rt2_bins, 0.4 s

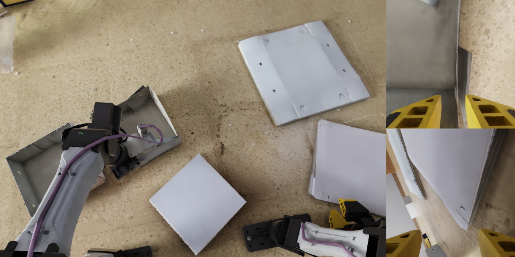R 33 -402 55, 85 -3 -52, -51 19 -84, 49. L 265 149 95, 8 -13 -99, -91 -42 -2, 21. Camera 62 6 812, 34 -6 -94, -19 -98 0

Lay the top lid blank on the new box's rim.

0 128 128 128 128 128 128 124 106 200 149 128 129 198 196
